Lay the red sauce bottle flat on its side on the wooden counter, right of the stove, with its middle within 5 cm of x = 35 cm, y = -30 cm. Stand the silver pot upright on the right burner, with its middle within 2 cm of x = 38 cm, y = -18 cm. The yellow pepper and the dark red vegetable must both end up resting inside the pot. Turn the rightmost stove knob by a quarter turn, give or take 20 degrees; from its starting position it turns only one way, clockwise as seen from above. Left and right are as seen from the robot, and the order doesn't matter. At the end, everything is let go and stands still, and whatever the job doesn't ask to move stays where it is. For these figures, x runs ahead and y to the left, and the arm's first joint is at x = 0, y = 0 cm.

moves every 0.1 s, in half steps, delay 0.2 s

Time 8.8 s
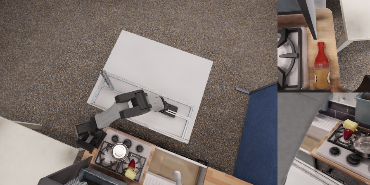C575 R438759249478584451409500542055

R507362493491524517500
R548366485489550514495
R591396483489574506495
R633444477487594495490
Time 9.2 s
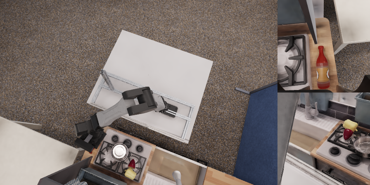C575 R438746249471582450412497547053

R640470480485610493490
R632486491485612495491
R617488496485610501500
R582496508489590504500
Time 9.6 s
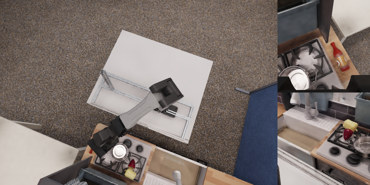C575 R460736242455580460434500575036

R551504512493570505500
R517502518495550507500
R503498517497532507500
R499496514497520506500
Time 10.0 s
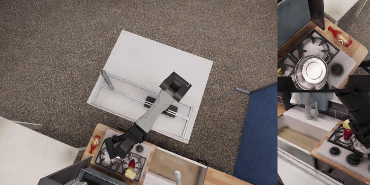C575 R475736240445580478465502594033

R502496511499512506500
R504496509499508504500
R504496509499504504500
R503496507
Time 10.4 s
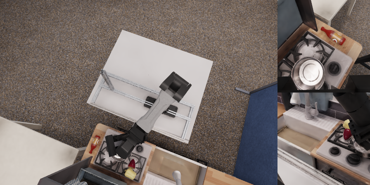C575 R475736241441579483474502597033

R504496503
hold
hold
hold
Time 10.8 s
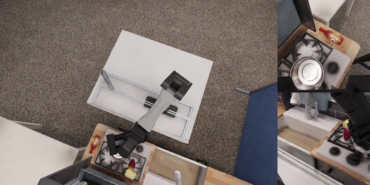C575 R475736242440578483476502597033

hold
R483522495499500496500
R467542490499500494500
R463566489502498490500
R468582496507498485500
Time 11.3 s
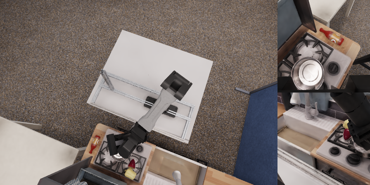C575 R474736241439577482476503597033

R480572498507496487500
R488558498506496489500
R494536499503494493500
R494522499501496494500
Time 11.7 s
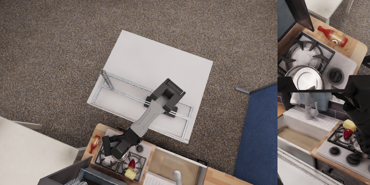C575 R469747240442580485478503597033

R496514501
R496514499
R496514499503496496495
R496514499503496496495
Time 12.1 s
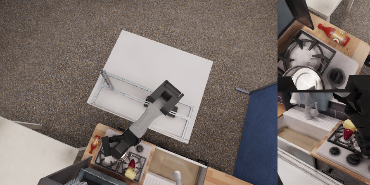C575 R469748240443581485477503597033

R496510499501498496490
R496502499500498500490
R494498497498500500490
R496498497500500500494
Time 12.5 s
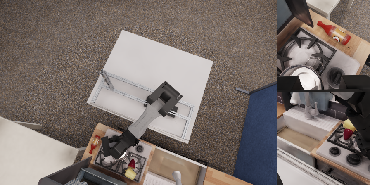C575 R469750240445582485476502597018

R498498498500500500495
R498498498500500502496
R498498498500500502495
R498498498
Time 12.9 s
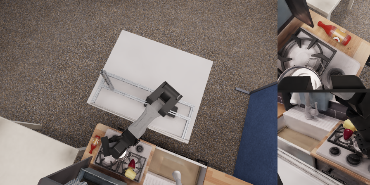C575 R469750240445582484476502597005

R490466490495500507505
R479434480488502512500
R457432467487514504500
R435436457487526495500
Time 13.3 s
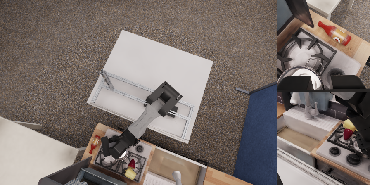C575 R469750240445582484476502597004

R416456447483534491500
R420484452484540487500
R456522473490530486500
R486542489492522488500
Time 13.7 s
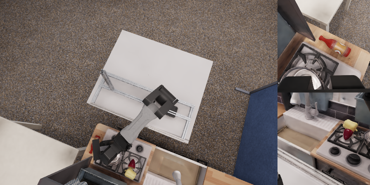C575 R459743235447584488486505599004

R501540496495514493500
R499530496494510497500
R502520500496506497500
R507518505499504496500
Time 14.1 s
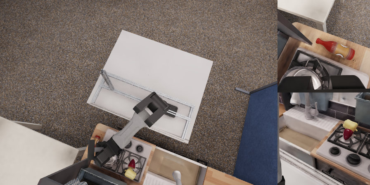C575 R455749233450586492496507600004

R509516508
R509516508
R509516508
R511516508
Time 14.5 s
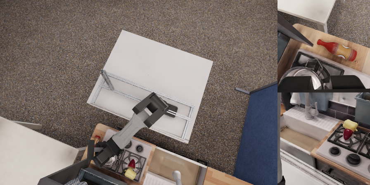C575 R454749232450586491497509600004

R511514508
R509512508
R507508505
R505506505
R504502503
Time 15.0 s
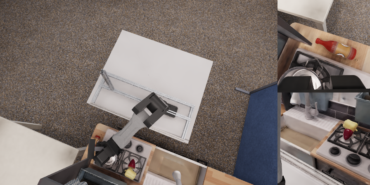C575 R455750232451587491499509600004

R502502502
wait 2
R502502502500500500525
R502502502500500500525
R500498500500500502516
R495492495
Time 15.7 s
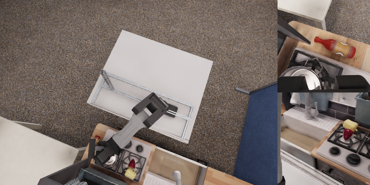C575 R456752233452587492499508600023

R493490495
R493490495
R493490495
R486448489492498511500
R480404486486498518500
R503364476492466519500
R525338466498434520500
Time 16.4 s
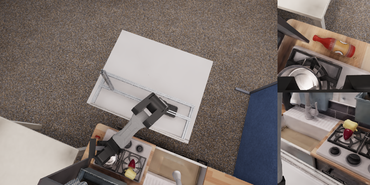C575 R456751234452587492499508600028

R560374454506404520531
R594418447511388518531
R616466445517378518517
R627502455521376516500
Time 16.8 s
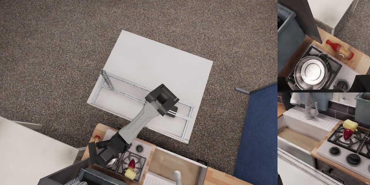C575 R461733231449583478470506595052

R622530456519380518500
R617540453512384521500
R595538463507408516500
R572534475506432511500
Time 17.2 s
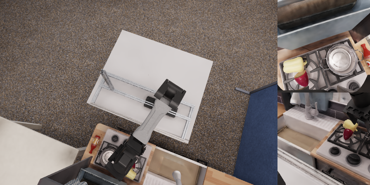C575 R481734222463583457420495560059

R539514485502460509500
R520502494501478504500
R511498496500490502500
R509496496498494502500
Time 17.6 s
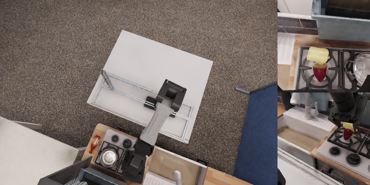C575 R491740218474583450405489530059

R509496498
R509498498
R509496498
R505494497
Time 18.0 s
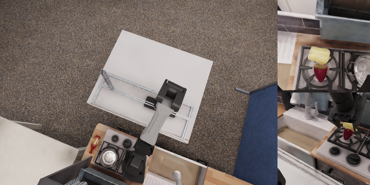C575 R492740218475583449405488528059

R503492496
R500494498
hold
hold
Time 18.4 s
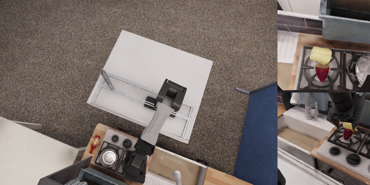C575 R493739218476582449404488526059

hold
R492518480
R483534460496500501500
R483564462502500498500
R490588476509500496500
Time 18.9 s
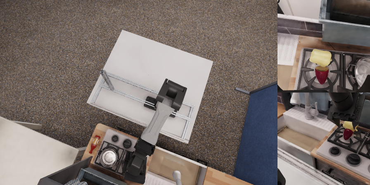C575 R492739215474580446404488527059

R494578487509500494500
R497564495509500494500
R500544502509502496500
R501532504507502497500
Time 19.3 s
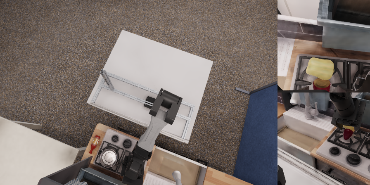C575 R489749210475580445404488526059

R501522504507502497500
R501522506507502497500
R500522508507502497495
R500522508507502497495
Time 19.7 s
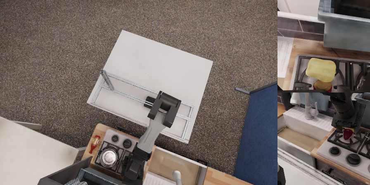C575 R489751209475580446404488526059

R499516506507502497490
R499510504504502499490
R498504502502502500490
R498500500500500500490
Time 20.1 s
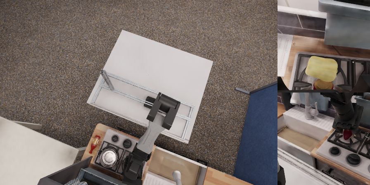C575 R490753210476582448404488526044

R500500500500500500490
R500500500500500500490
R498498500500500500490
R500498500500500500490
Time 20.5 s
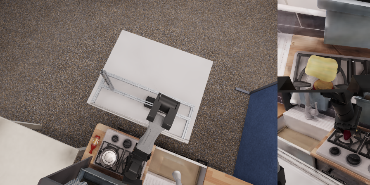C575 R489753210476582448404488526035

R500498498500500500490
R498498498500500500495
R498498498500500500495
R502472509498500500495
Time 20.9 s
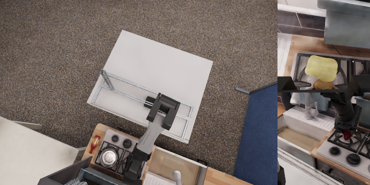C575 R489753210476582448404488526033

R507444518496500501505
R497396526488526490500
R482356529479554480500
R446352514466580473500
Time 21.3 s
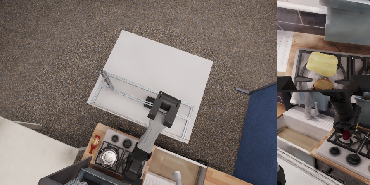C575 R491751214478585451404490526033

R418360501458594474500
R407408498457600467500
R407448496459600462500
R405474484454600463500
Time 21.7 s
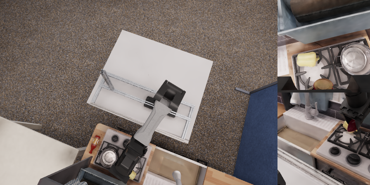C575 R484733220471584455421506561033

R403492473450598466500
R408518468448596472500
R414536469450594474500
R439542480464574477500
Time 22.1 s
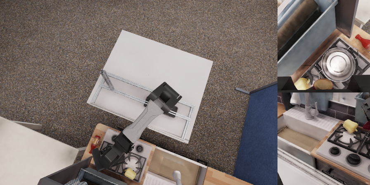C575 R467732219460580455464531588033

R458550494476558479500
R475532501486538487500
R483514505493524495500
R490504508496514497500
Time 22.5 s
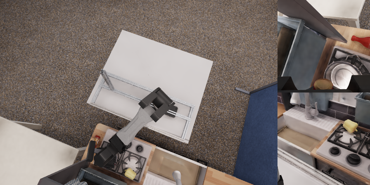C575 R458738214452576455498550587033

R490504508498508500500
R492504509498506502500
R492504509
R496506511
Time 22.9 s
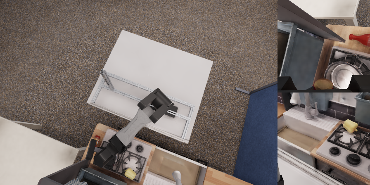C575 R457738214451576456504552585033

R497504507
R497498504
hold
hold
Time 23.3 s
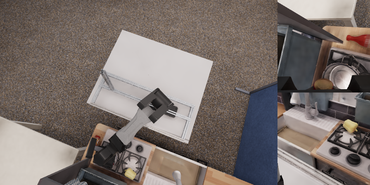C575 R456739215450576457506552585033

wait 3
R498512500502500498500
R496526499503502496500
R498540500505502493500
R500554502508502491500
R502550502508500491500
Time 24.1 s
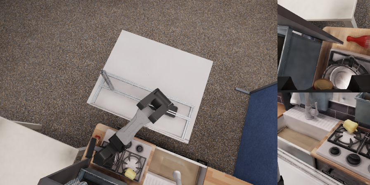C575 R455740215450575457506552585033

R500538500505500493500
R500524500503500496514
R498514498502500498514
R500508498500500498509
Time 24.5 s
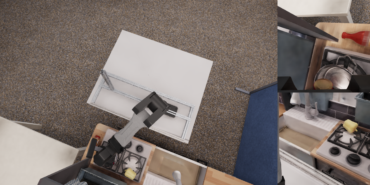C575 R456747215453579460509549587035

R500510500
R502510500
R502510498
R502508498
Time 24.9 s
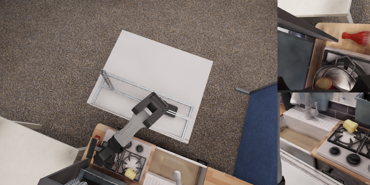C575 R455747215453579460509549587046

R500504498
R499474504498500502500
R500446510495500505500
R512412502493504507500
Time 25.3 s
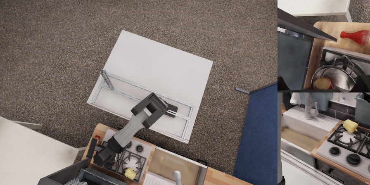C575 R455748216453579461509548587046

R520380490488510510500
R561384471488522508517
R598402456489534504517
R616418435485544501507
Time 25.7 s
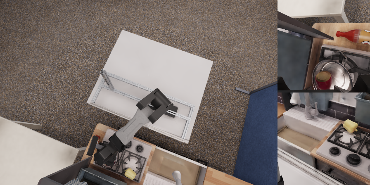C575 R459741218453580463514547587051

R614426428481554503500
R601466442485558501500
R589492448487558504500
R557496460487548506500
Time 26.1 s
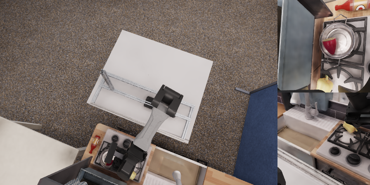C575 R483735210452583472527545585063

R532500470489538506500
R506486477487526506500
R492474480487516506500
R492470480489508506500
